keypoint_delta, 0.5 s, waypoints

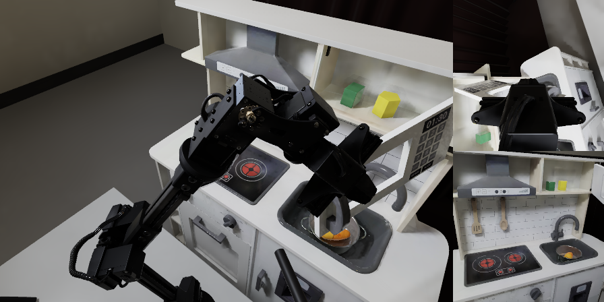R 138 227 190, 75 66 -1, -60 67 -43, 0. Camera 592, 0 67 74, 100 0 0

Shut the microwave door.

R502543534478516548480514545
